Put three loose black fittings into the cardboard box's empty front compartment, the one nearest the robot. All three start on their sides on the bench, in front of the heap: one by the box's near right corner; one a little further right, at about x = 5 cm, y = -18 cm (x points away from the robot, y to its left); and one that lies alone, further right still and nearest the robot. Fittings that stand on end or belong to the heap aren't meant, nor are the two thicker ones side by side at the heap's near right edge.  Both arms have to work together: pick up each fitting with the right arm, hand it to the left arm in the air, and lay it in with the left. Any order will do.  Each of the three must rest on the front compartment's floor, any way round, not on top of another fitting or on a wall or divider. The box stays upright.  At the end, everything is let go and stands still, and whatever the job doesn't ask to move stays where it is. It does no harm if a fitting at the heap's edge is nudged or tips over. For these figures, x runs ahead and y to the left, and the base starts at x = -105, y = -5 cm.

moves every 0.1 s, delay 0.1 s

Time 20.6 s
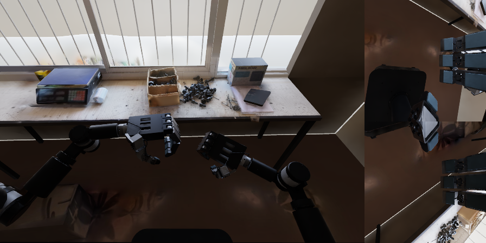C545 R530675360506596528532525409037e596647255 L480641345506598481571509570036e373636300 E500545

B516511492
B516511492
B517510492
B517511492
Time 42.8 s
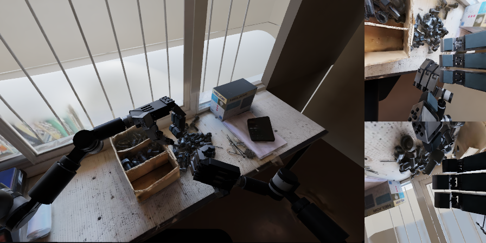C545 R526667358507537593560573467012e624643265 L494622353535585461545521587036e383635291 E500545

R506495497507498483500 L507505506496494497500
R506496497507499483500 L507506505496494496500
R506495498507499482500 L507507505495495496500
R504494498506498482500 L508509505495495497500
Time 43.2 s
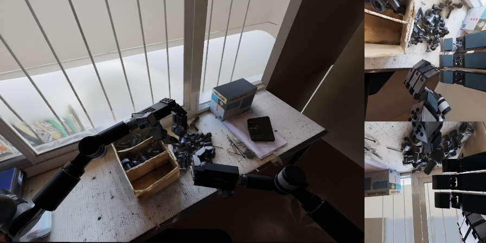C545 R528665356512526596578557475012e633640268 L498624354543580459539525589036e386637287 E500545

R503493499506498482500 L507511505495494497500
R502496500504499490500 L504507502497497498500e512506488
R500495499503499490500e493502504 L504507502497497498500e513505488
R499495495502498485500e487504507 L506510504496495497500
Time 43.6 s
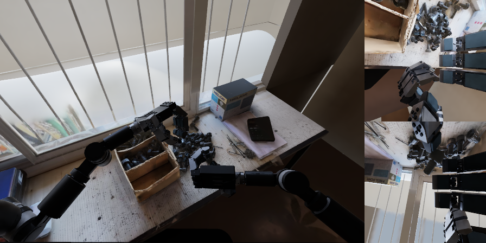C545 R529663355515519597589541479012e636639273 L500627357549576457534529590036e391640283 E500545

R499494499503498490500 L504507503498497498500
R497495499501499490500 L505505501497498498500
R495495495500499484500 L508508501497497498500
R493492495501498482500 L509510501497496498500
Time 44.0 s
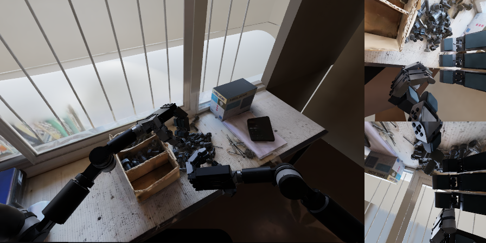C545 R529661353516515598596523481012e630639276 L502630358553573457530532590036e395641279 E500545

R492491495500498482500 L509508500497497497500
R491490495499498482500 L510508498
R491490495499498483500 L511506497498499499500
R494494497500498490500 L507503498
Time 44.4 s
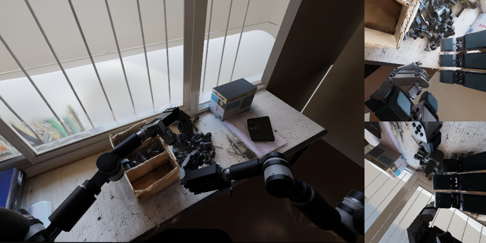C545 R526658350517513598599495484012e615639287 L506634358556571457527534590036e401641275 E500545

R494495498500498491500 L506503498
R495495496499499487500 L508505497
R494494496500499489500 L507504496
R494495497500499491500 L507503496
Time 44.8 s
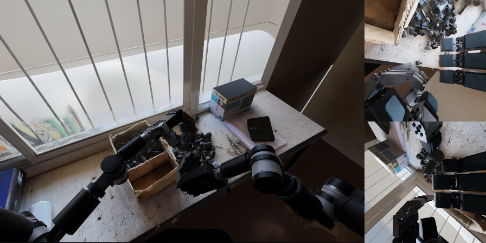C545 R523656349517511598597479486012e603636294 L509635357556570457527534590036e404641273 E500545

R494496497499499490500 L507504497
R494495497499498490500 L507503497
R495496497499499493500 L505502498
R498498498500500496500 L504503498
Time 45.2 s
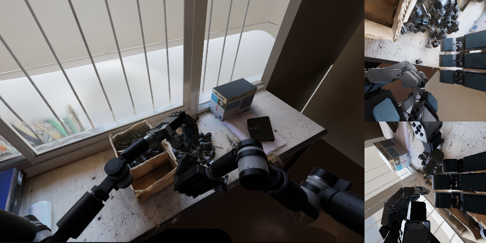C545 R521654347517510598593465488012e594633299 L512637356556570457527534590036e408641271 E500545

R499499499 L505503498
R499500500500499498500 L505502498
L504502498
R499500500 L503503498
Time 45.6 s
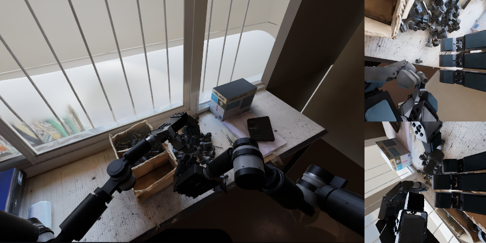C545 R521654347517510598592462488012e591631300 L514638355557570457527534590036e410641270 E500545

R499500499500500499500 L503502499
L503501499
L503502499
L503502499
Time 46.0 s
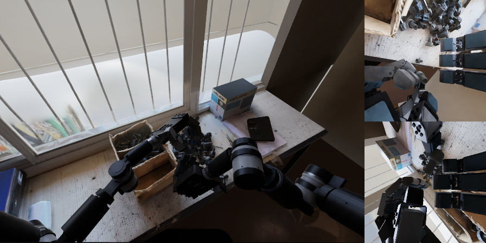C545 R520654347516509598591461489012e590631301 L515639355557570457527534590036e412641269 E500545

L502501498
L502501499
L502502499
L502502499
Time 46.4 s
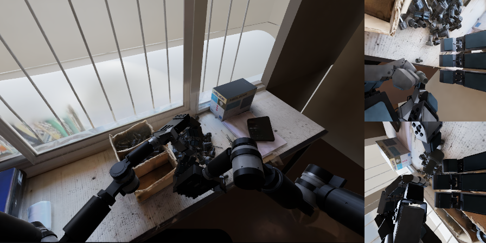C545 R520654347516509598591461489012e590631301 L516639354557570457527534590036e414641268 E500545

L502501499
L502501499
L502502499
L502502499
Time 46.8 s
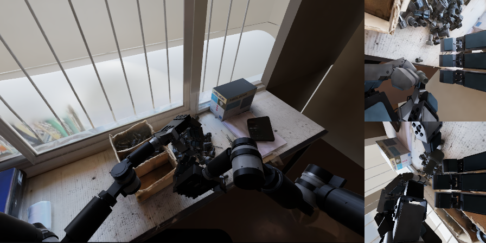C545 R520654347516509598591461489012e590631301 L517640354557570457527534590036e415640267 E500545

hold
L501501499
L502501499
hold
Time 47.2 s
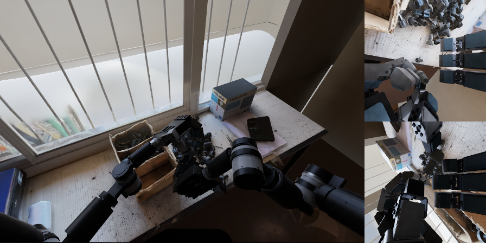C545 R520654347516509598591461489012e590631301 L518640353557570457527534590036e416640266 E500545

hold
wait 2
L499504499501497500500
L498507499501494500500
L499506497499494499500
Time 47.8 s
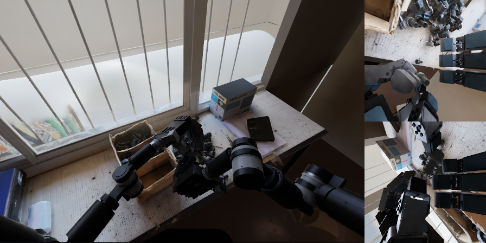C545 R520654347516509598591461489012e590631301 L517641354557571459524533591036e418640264 E500545

L499505497500495499500
L500505497500496499500
L502504497
L502504498500498500500
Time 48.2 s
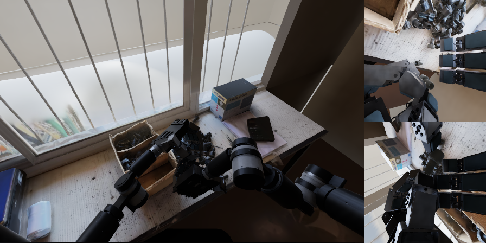C545 R520654347516509598591461489012e590631301 L517644352560571464517533593036e426637254 E500545

L501504499
L501504499500498499500e501500496
L500502499e496502499
L501501498
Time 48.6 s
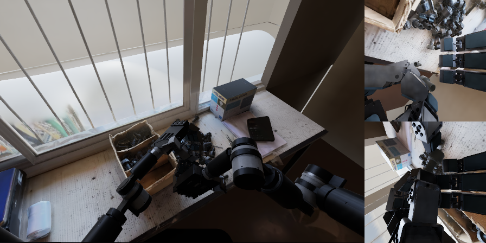C545 R520654347516509598591461489012e590631301 L518645352561571466515532594036e429636252 E500545

L501503499
L502502500
L502503499
L501502499
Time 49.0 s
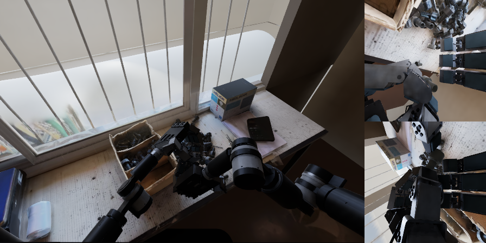C545 R520654347516509598591461489012e590631301 L518646352562571466515532594036e429636251 E500545

L501502499e495503503
L501503499e494503503
L501503499
hold
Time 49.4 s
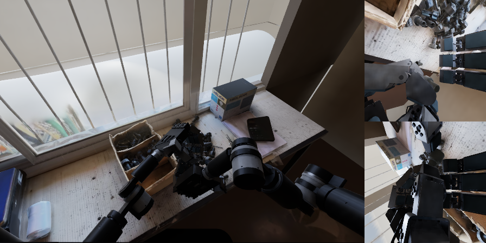C545 R520654347516509598591461489012e590631301 L519647351562571466515532593036e428636251 E500545

L501502500
L501502500
L501502499
L502503499
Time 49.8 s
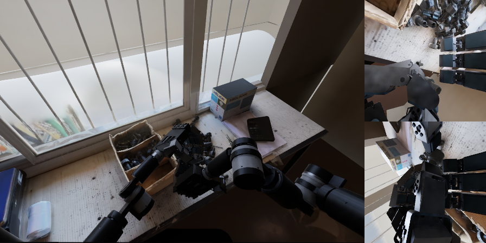C545 R521654347517510598591461488012e590631301 L519647351562571466515532593036e428636251 E500545

L501502500e496503503
L500501500500500500466e494503503
L500500500499500500466
hold
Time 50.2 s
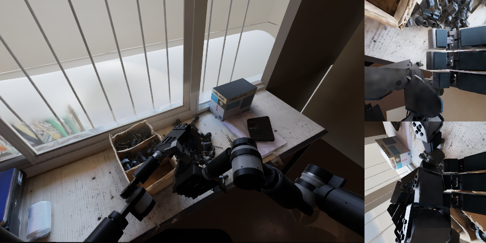C545 R520653347516509598591461489011e590631301 L519648351562571466514533593000e428636252 E500545

hold
hold
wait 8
L500501500500500500532
L500501500500500500532
